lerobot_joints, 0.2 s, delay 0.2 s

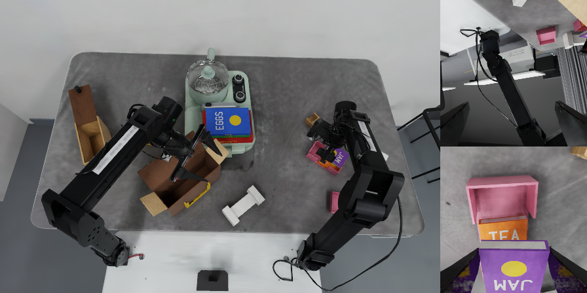R joints -14 107 82 -56 7 -65, 366 -416 78, 4 -20 -98, 79 -59 16, 59. L joints -28 98 92 -73 61 -92, 229 12 261, -34 -80 -49, 89 -44 12, 76. Camera 4 11 941, 39 -3 -92, 2 -100 4
{"right_j1.pos": -13.7, "right_j2.pos": 107.5, "right_j3.pos": 82.0, "right_j4.pos": -56.2, "right_j5.pos": 6.6, "right_j6.pos": -65.5, "right_grip.pos": 69, "left_j1.pos": -28.3, "left_j2.pos": 98.4, "left_j3.pos": 91.8, "left_j4.pos": -73.1, "left_j5.pos": 60.7, "left_j6.pos": -92.4, "left_grip.pos": 89}

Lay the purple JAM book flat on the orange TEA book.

{"right_j1.pos": -14.0, "right_j2.pos": 107.5, "right_j3.pos": 80.5, "right_j4.pos": -54.8, "right_j5.pos": 6.1, "right_j6.pos": -66.2, "right_grip.pos": 21, "left_j1.pos": -28.3, "left_j2.pos": 98.4, "left_j3.pos": 91.8, "left_j4.pos": -73.1, "left_j5.pos": 60.7, "left_j6.pos": -92.4, "left_grip.pos": 89}
